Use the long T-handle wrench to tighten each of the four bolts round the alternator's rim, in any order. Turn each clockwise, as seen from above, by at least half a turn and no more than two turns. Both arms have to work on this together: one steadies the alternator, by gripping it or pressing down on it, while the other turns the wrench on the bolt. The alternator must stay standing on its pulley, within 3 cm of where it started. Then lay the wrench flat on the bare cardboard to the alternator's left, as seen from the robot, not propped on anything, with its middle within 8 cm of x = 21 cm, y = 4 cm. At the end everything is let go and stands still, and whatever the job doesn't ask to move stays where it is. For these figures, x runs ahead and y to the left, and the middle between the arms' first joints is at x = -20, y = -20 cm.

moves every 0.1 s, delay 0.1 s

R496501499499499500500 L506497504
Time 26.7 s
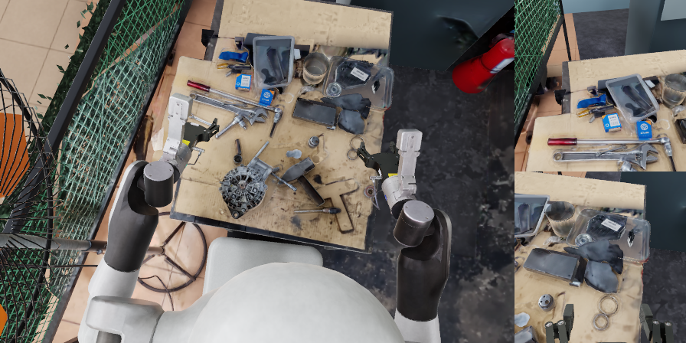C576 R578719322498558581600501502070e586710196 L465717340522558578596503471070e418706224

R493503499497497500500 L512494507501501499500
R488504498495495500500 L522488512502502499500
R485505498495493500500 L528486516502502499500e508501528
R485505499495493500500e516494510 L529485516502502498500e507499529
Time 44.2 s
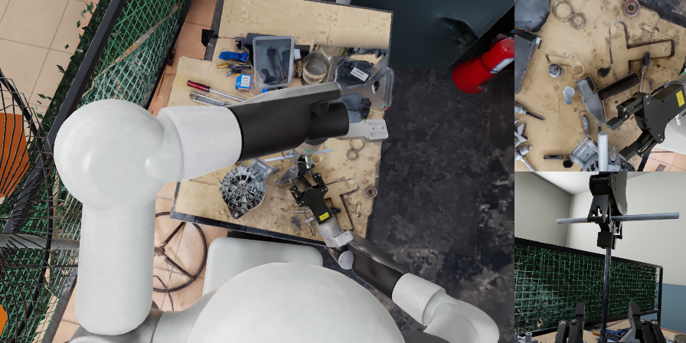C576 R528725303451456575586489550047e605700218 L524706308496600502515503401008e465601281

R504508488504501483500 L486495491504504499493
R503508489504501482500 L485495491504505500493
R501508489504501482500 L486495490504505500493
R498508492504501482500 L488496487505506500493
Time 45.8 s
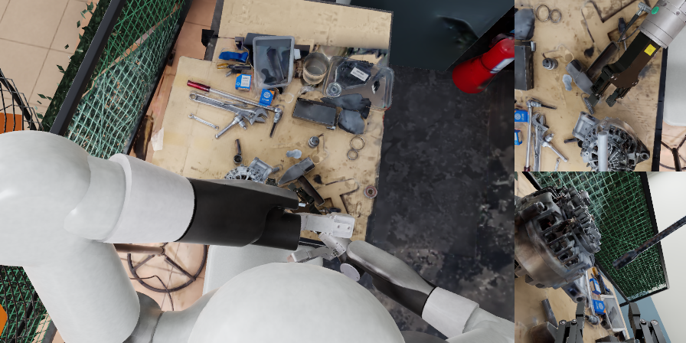C576 R520743296432506573528410533047e617690212 L507703285501594535484535408008e454584267

R487511513505500484500 L494505487505500499493
R487510513504500484500e492508506 L495504490503500500493
R488508511504500486500 L497502495503501500493e501504505
R492505509503500490500 L499501497e497507509
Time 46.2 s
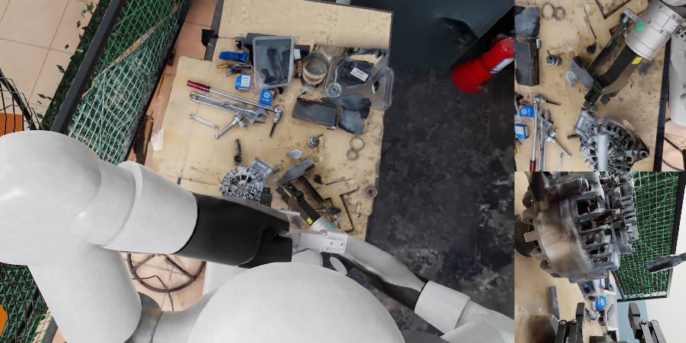C576 R516748301435518574505404527047e614692215 L505704282502591542485542410008e455584267

R493505507502500492500 L500502496
R494504507502500492500
R494504505502500494500
R495503504502500495500 Le496506507
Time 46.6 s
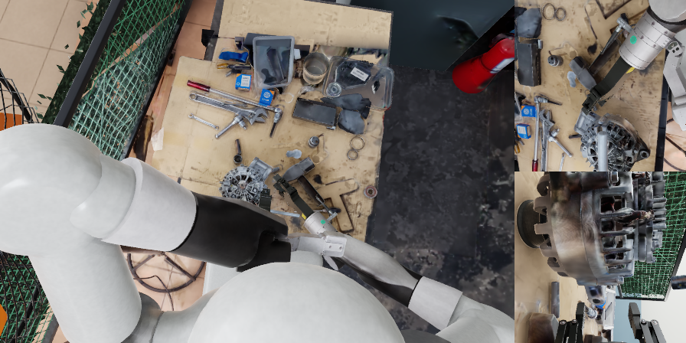C576 R514750304438524575493403524047e612694218 L505704281503590543485542411008e455586269

R496504504501500494500 Le495507508
R496504504501500494500
R495503504501500495500
R496502502
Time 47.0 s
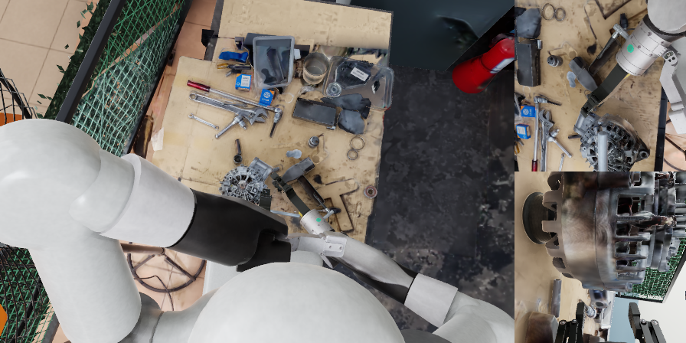C576 R512752306441527576485404523047e611694219 L505705281503591542485542411008e454587271

R498500501
hold
hold
hold
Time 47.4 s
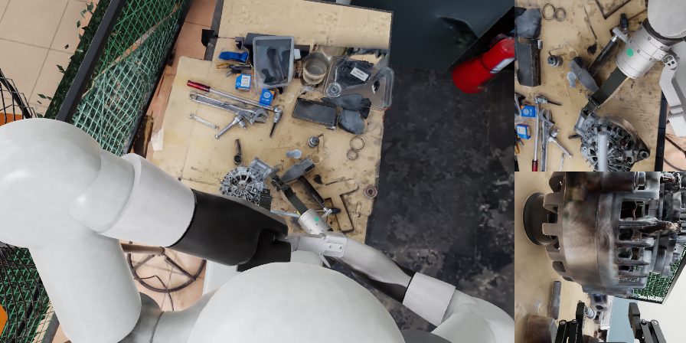C576 R512752306441528576484404523047e610695220 L505705281503591542485542411008e454587271

hold
R497504504499502499496 L500503501
R493508507498504498500 L500506501
R490507509499503499495 L501509502
R491504509 L501510502e503512512
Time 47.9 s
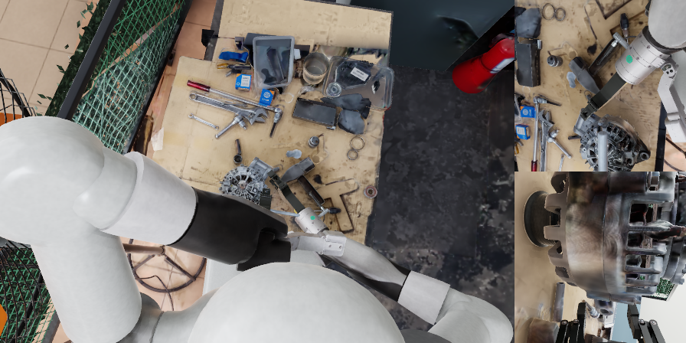C576 R510754308444530577483405525044e608697221 L505706281503591542485542411008e454588272

R493504509 L500509501e500514513
R495503508500501500500 L500508499
R496502505 L501505500
R497501505 L501504501
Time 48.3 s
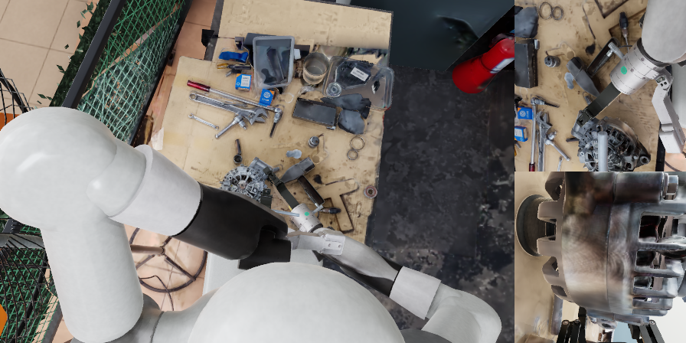C576 R507756311445530578483405525042e604699223 L505709282503591542485542411008e455592276

R497502506 L500504501e498510508
R497502507 L500505501e497512510
R497501506 L501505500
R499500504500500500460 L501502500
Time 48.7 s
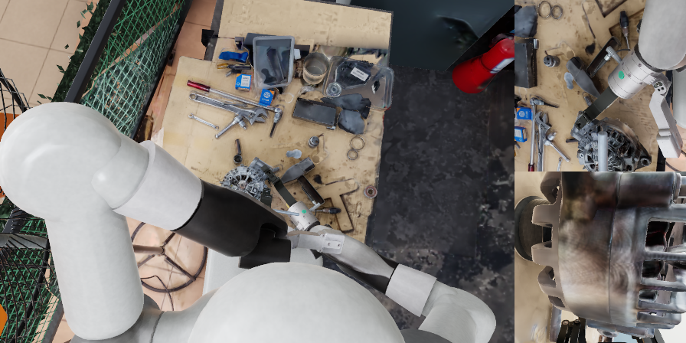C576 R506757313445530578483405525042e603700224 L505711282503590542485542411008e455595278

R500500502500500500460
R501500502500501500471
R501501501499501500478
R501501501499500500478
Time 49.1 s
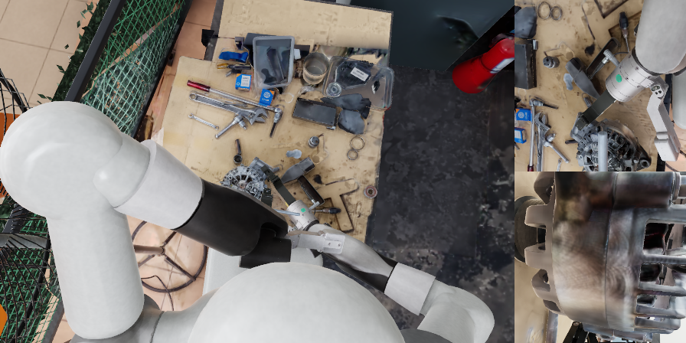C576 R505756314445530578483405524023e602700225 L506711282503591542485542411008e455596279

R502502500499500500478
R502501500
R502501500
R502501500
R502501500
R502501500
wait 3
L499502502
L497503504
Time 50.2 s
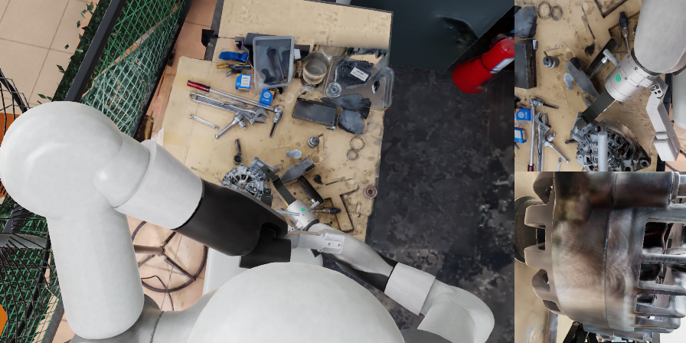C576 R505756314445530578483405525023e602700225 L506711282503590543485543411008e455596279

L498503502
L498503502e492509507
L498504503e491510508
L499503502
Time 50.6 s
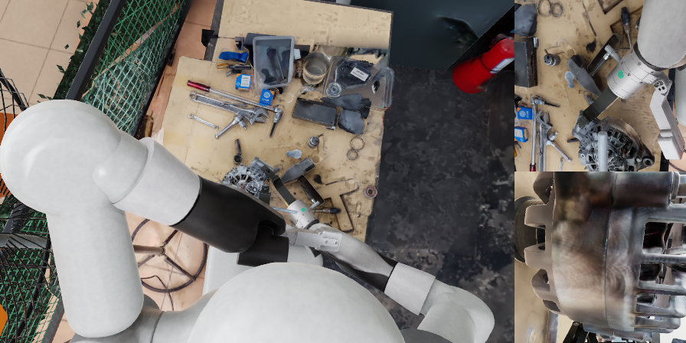C576 R505756314445530578483405525023e602700225 L504712284503590543484543411008e453597280

L499502501
L499502501
L500502501
L500502501
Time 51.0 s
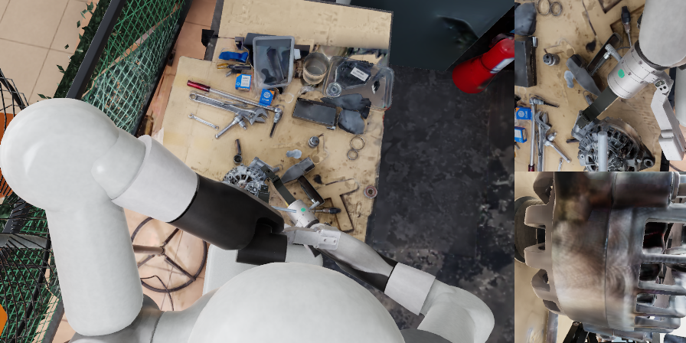C576 R505756314445530578483405525023e602700225 L504713284503590543484543411008e452599281

hold
L500502501e495506504
L500502501e495507505
hold
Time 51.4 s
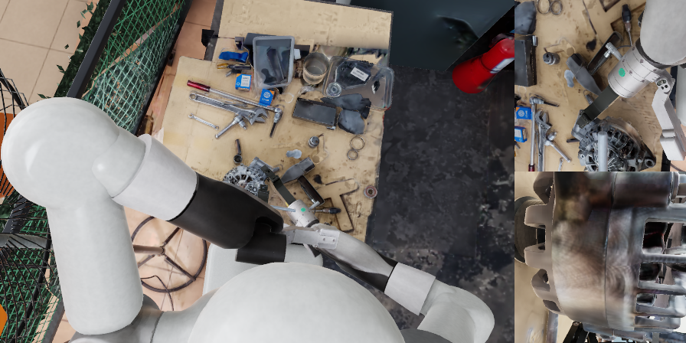C576 R505756314445530578483405525023e602700225 L504713285503590543484543411008e452600282

L500501501
hold
L499502501
L500502501
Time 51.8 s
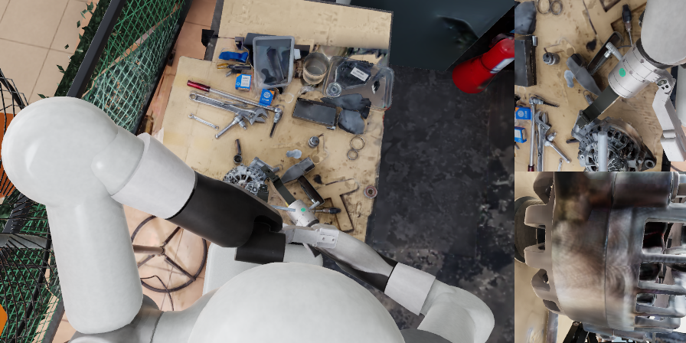C576 R505756314445530578483405525023e602700225 L504714285503590543484543411008e451601283

L500502500
L500502500
L499502501
L499502501
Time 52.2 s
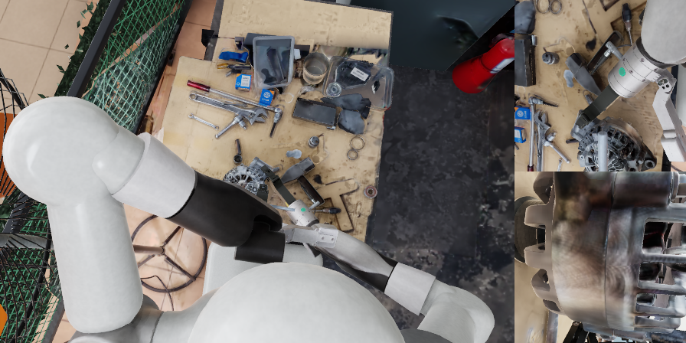C576 R505756314445530578483405525023e602700225 L503714285503590543484543411008e451602283

L499502501
L499503501
L500500500
L500500500
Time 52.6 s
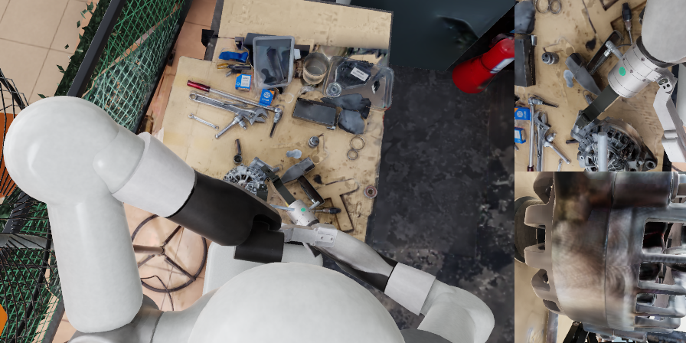C576 R505756314445530578483405525023e602700225 L503715286503590543484543411008e451602284

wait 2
L501500501
L501499502
L501499502
L502499503
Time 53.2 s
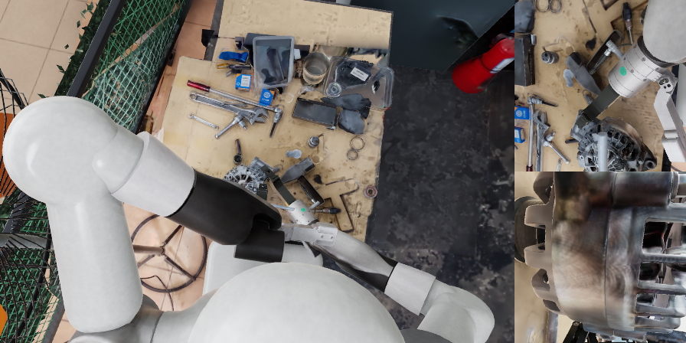C576 R505756314445530578483405525023e602700225 L503715286503591542485542411008e451602284

L501499504
L500499504
L501499504
L502499503
